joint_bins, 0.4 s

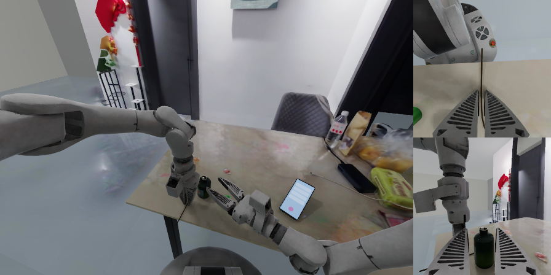R joints -19 -55 -126 -95 38 58 -32, 315 -8 118, 69 72 1, 72 -69 -3, 61. L joints -11 35 103 -87 32 -51 -59, 315 107 14, 0 0 -100, 34 94 0, 11. Base. Camera -117 25 629, 83 0 -56, 1 -100 0

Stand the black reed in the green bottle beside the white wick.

128 128 128 128 128 128 128 133 129 128 128 128 130 128 130 4 128 128 128
